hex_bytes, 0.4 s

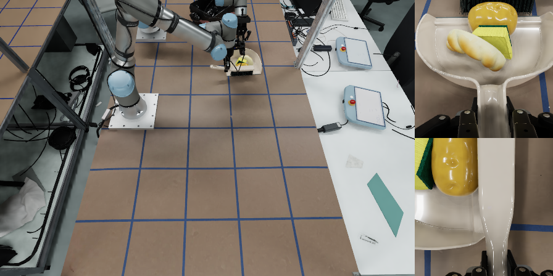R 109 938 991, 1 100 -1, 7 -1 -100, 22. L 214 939 1203, 5 83 -56, -100 0 -9, 30. Camera 1007, 0 88 48, 100 1 0

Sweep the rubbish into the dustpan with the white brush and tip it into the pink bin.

7F97CE7F7800800800FF5800800800800800800FFF
